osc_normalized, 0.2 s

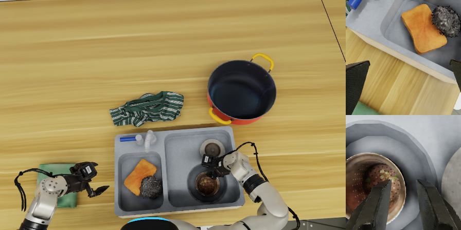R 247 -170 65, 4 44 -90, 94 -31 -11, 25. L 220 188 194, 32 -58 -75, -87 -49 1, 78. Camera 30 -37 1081, 40 -1 -92, -5 -100 -1

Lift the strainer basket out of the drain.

[0.001, 0.004, -0.053, 0.000, 0.000, 0.000, 0.38, 0.000, 0.000, 0.000, 0.000, 0.000, 0.000, -0.99]
